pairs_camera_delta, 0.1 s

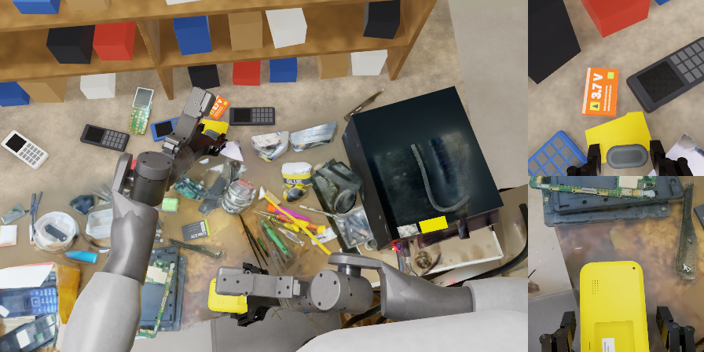R -48 221 870, -64 19 74, 7 -95 31, 72. L -113 -91 992, 30 -39 87, 90 41 -13, 44. Camera 931, 0 -31 -95

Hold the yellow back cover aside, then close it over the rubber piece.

R: position x=-1 y=+1 z=-1 rotation rx=-0.1 ry=-0.1 rz=+0.0 | L: rotation rx=+0.0 ry=+0.1 rz=+0.1 grip=-1
